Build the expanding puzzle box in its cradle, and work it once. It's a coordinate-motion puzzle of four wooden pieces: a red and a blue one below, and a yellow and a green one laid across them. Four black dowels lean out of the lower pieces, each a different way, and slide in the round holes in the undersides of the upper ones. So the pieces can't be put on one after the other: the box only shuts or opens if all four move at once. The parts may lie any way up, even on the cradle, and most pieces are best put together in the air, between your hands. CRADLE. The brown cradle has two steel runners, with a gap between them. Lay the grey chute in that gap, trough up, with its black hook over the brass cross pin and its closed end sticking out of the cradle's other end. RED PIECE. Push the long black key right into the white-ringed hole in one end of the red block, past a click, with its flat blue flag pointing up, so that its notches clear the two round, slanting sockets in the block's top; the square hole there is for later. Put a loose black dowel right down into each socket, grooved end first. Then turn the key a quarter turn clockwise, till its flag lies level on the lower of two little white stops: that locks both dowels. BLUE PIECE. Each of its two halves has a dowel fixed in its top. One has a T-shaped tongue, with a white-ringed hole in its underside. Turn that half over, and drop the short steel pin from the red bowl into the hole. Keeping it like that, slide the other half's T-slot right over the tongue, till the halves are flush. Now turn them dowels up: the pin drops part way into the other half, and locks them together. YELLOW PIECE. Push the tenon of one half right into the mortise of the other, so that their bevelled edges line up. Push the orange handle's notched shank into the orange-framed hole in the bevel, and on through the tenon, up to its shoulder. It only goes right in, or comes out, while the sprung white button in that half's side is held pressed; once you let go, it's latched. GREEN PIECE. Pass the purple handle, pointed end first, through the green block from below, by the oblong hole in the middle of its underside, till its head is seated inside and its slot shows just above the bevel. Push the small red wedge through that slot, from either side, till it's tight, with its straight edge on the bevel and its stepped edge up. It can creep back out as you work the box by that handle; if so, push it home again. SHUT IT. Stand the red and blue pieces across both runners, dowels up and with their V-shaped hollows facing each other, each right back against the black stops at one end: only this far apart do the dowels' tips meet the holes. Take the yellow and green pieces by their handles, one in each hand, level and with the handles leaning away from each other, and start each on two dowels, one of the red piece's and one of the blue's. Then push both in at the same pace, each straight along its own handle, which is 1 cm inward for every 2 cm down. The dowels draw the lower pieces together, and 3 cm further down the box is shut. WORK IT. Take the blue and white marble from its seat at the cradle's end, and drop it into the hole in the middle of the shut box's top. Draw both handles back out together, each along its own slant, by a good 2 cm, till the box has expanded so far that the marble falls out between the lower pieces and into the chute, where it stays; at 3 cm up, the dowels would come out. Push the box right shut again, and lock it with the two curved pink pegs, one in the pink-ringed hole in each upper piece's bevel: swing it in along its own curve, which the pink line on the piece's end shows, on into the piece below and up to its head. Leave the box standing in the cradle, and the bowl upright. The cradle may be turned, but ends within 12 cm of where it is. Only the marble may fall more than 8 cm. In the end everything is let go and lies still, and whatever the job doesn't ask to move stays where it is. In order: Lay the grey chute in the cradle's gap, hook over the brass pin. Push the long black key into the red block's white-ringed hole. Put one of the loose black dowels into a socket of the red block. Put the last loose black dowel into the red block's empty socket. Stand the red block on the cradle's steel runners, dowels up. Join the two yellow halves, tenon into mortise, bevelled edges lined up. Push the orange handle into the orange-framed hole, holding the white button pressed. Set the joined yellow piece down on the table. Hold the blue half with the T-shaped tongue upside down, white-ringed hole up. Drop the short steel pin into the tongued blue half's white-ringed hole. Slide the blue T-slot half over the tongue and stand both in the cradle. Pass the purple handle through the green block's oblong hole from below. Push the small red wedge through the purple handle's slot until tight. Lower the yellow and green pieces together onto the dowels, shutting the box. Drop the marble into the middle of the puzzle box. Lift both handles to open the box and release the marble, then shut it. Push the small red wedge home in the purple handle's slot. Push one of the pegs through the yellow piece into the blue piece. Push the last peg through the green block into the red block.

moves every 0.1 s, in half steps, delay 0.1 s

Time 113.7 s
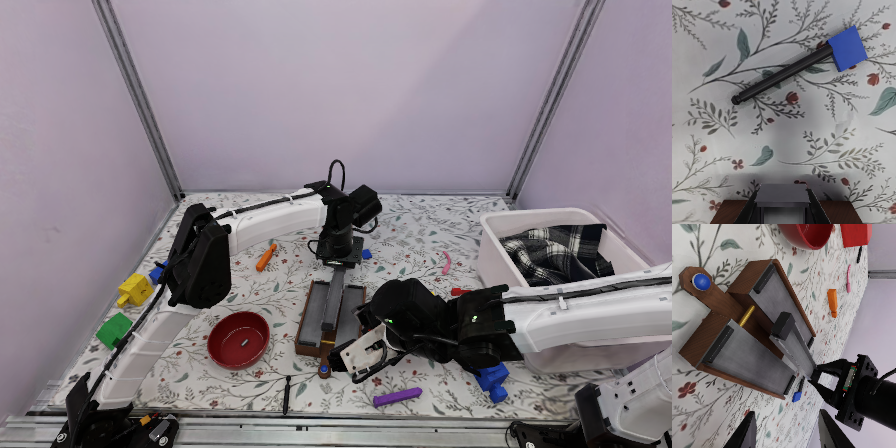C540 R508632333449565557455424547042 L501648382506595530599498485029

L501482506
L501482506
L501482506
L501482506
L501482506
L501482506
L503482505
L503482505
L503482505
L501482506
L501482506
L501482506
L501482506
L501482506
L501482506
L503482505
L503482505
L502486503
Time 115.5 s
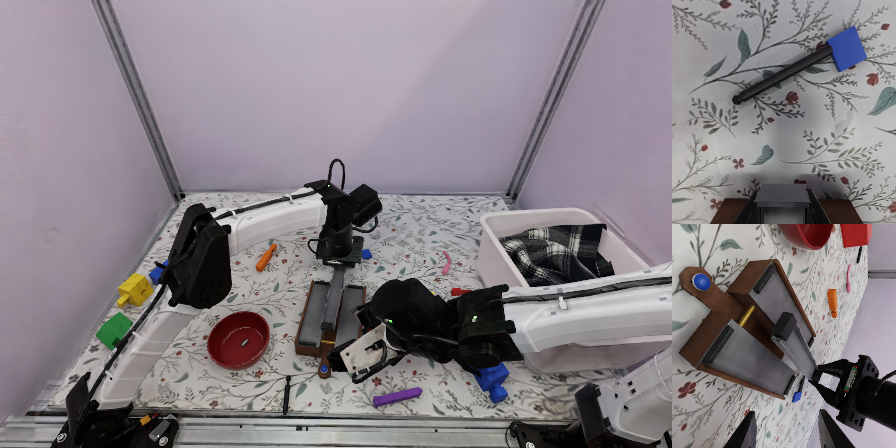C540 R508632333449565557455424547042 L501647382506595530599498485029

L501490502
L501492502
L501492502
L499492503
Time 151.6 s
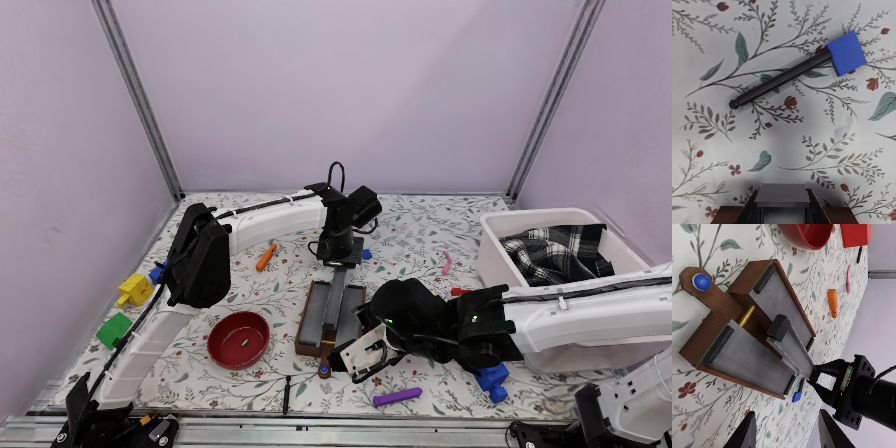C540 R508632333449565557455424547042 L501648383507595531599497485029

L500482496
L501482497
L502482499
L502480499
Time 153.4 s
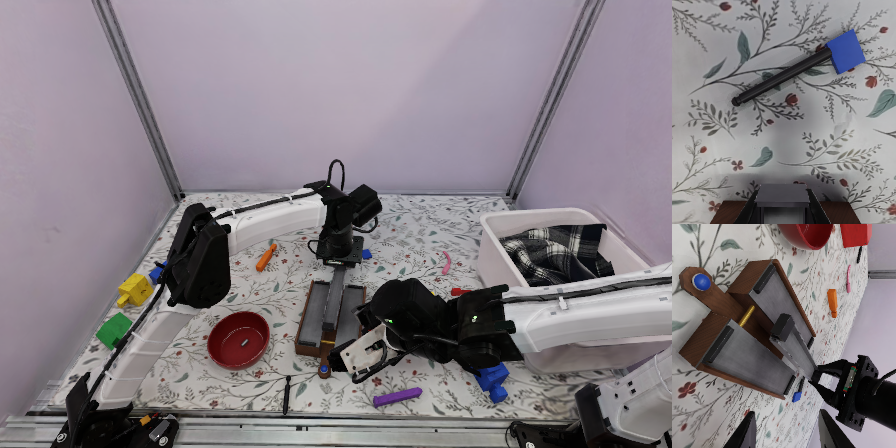C540 R508632333449565557455424547042 L501648382507595530599498485029

L500490500
L500490500
L500490500
L500490500
L500490500
L501490502
L501490502
L501490502
L501492502
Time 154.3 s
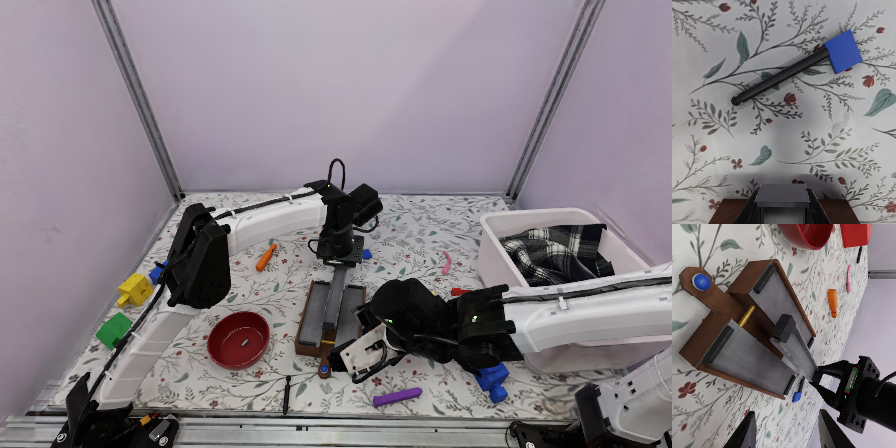C540 R508632333449565557455424547042 L501647382507595531599498485029

L500492500
L502492499
L503494498
L502492499
L502492499
L501494502
L499494503
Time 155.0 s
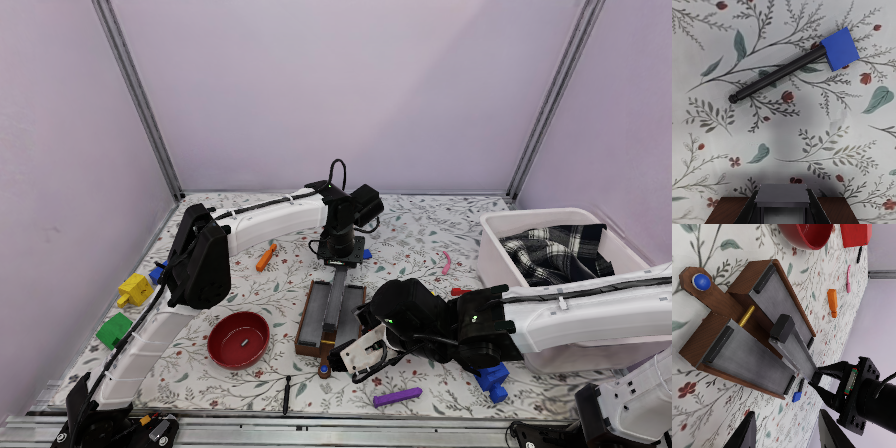C540 R508632333449565557455424547042 L502647381507595530599498484029

L499492503
L499492503
L499494503
L499492503
L499492503
L499494503
L499492503
L499492503
L499492503
L499492503
L499492503
L499492503
L499494503
L499494503
L499494503
L499494503
L499494503
L499494503
L499494503
L499494503
L499496503
L499496503
L499496503
L499498503
L499500503
L499504503
L499508503
L499512503
L499514503
L498516501
L497514499
L496512500
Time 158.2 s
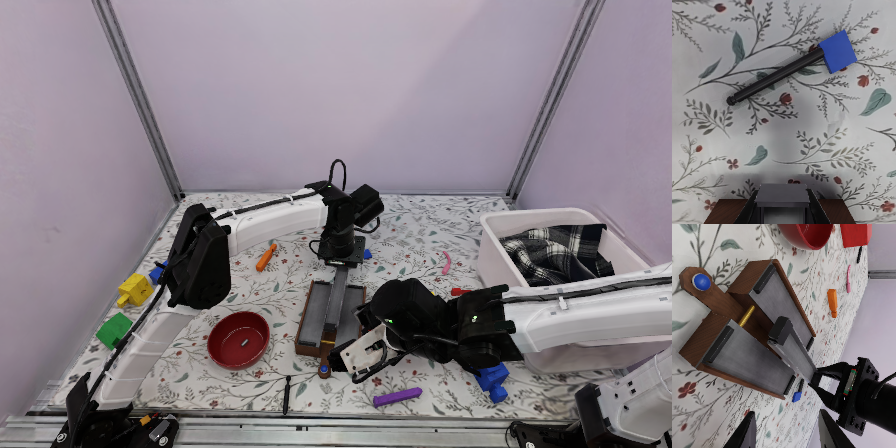C540 R508632333449565557455424547042 L502647382508595531599497485029

L496510500
L496510500
L496510500
L496510500
L496510500
L496510500
L496510500
L496510500
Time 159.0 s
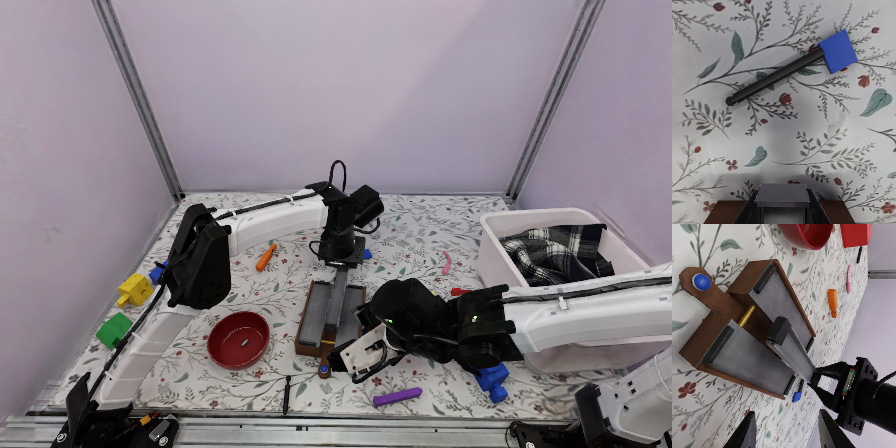C540 R508632333449565557455424547042 L502647382508595531599497485029

L498504501
hold
L499494503
L499494503
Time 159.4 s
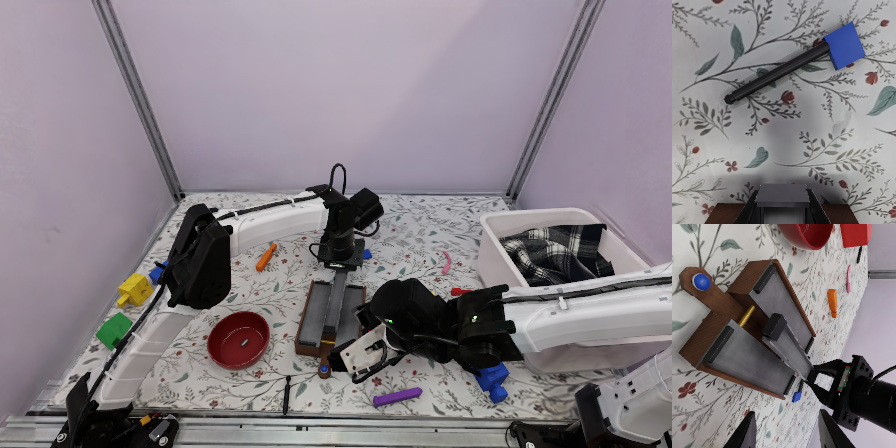C540 R508632333449565557455424547042 L502649382507595531599498485029

L499494503
L498494501
L498494501
L498494501
L498494501
L498494501
L498494501
L498494501
L499492503
L500492500
L501492502
L501492502
L501492502
L501492502
L501492502
L501492502
L501492502
L501492502
L501492502
L501492502
L501492502
L501492502
L501492502
L501492502
L501492502
L501492502
L501492502
L501492502
L501492502
L501492502
L501492502
L500492500
L500492500
L500494500
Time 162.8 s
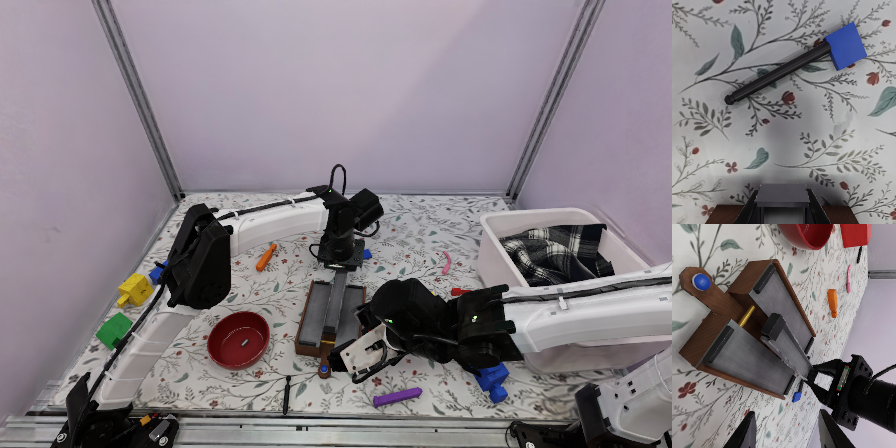C540 R508632333449565557455424547042 L502650382507595531599498485029

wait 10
L498502501
L496502505
L493504508
L495504507
L496504505
L496504505
L494506506
L496506505
L494506506
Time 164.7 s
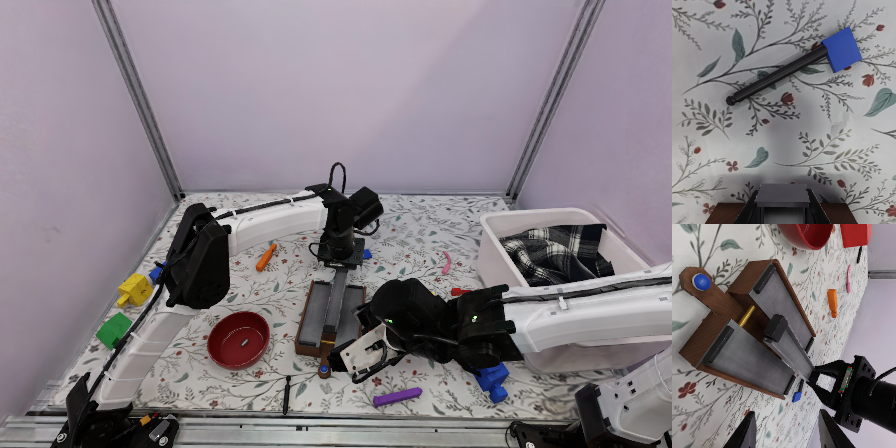C540 R508632333449565557455424547042 L502648382508595531599497485029

L494506506
L494506506
L494506506
L493506504
L493506504
L493506504
L493506504
L494504506
L496504505
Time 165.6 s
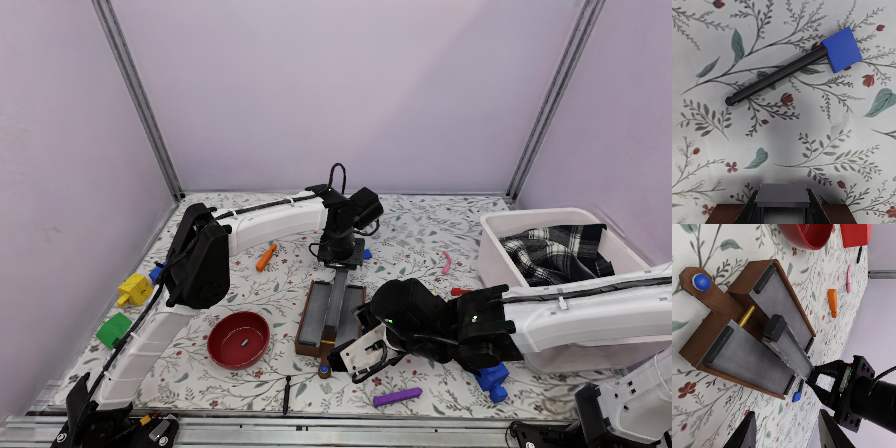C540 R508632333449565557455424547042 L502649382508595531599497485029

L496502505
hold
hold
hold
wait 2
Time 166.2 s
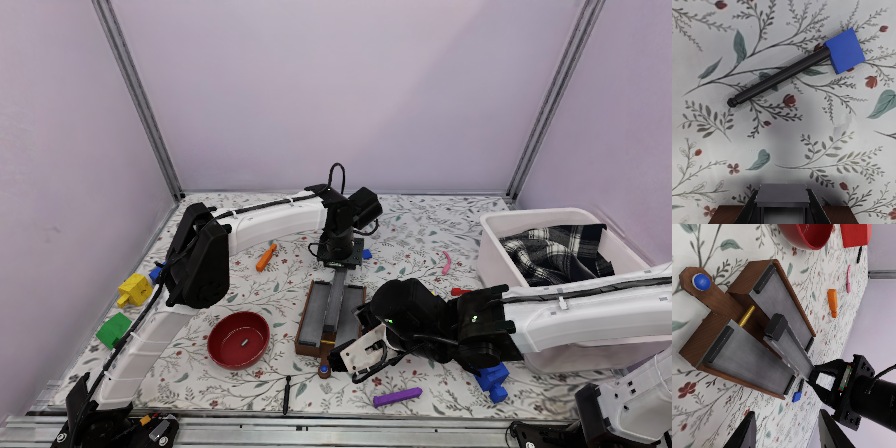C540 R508632333449565557455424547042 L501649382507595531599497485029

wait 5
L502502499
L505504497
L509504495
L510506494
L513508495
L513510495
L514512497
L512512498
L512514498
L507514501
L504514503
L501516502
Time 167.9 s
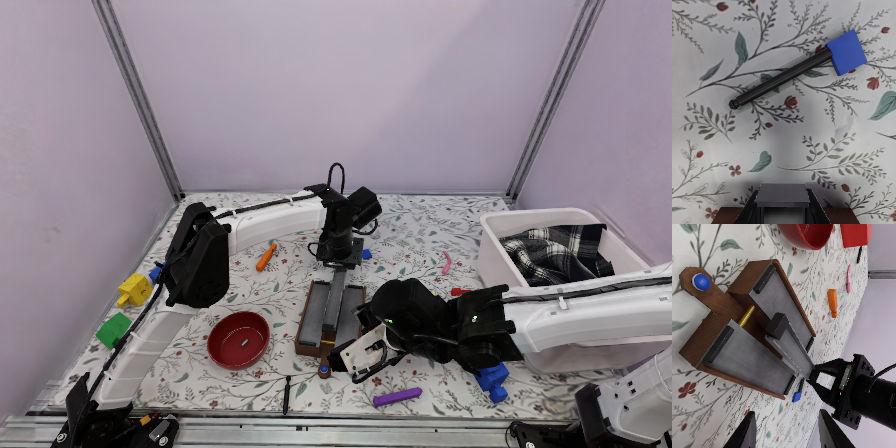C540 R508632333449565557455424547042 L501649383507595532599497484029

L499516498
L496516497
L496510500
L495504503
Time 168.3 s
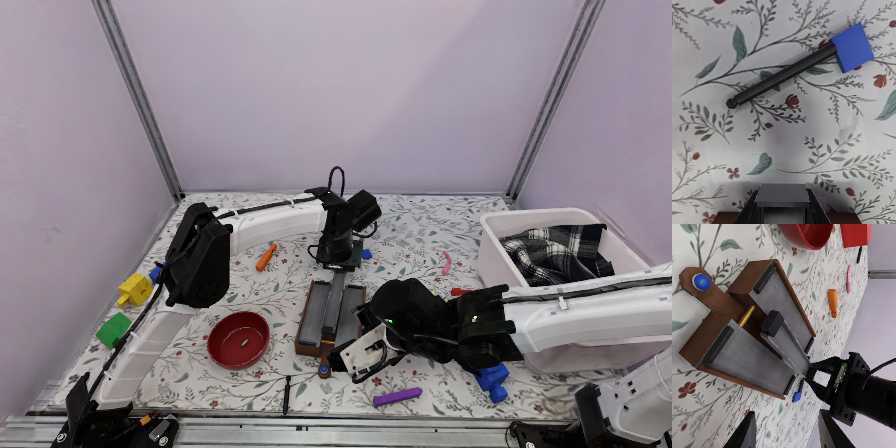C540 R508632333449565557455424547042 L501651382507595531599498484029

L492502502
L489500501
L488500502
L493500499
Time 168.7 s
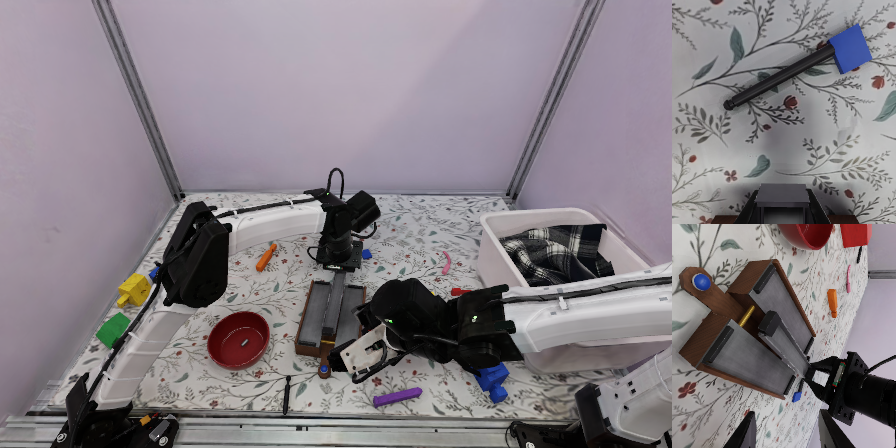C540 R508632333449565557455424547042 L501651383508594532599497484029

L495502496
L498502497
L501502497
L503502496
L507502496
L509502495
L510502494
L511508496
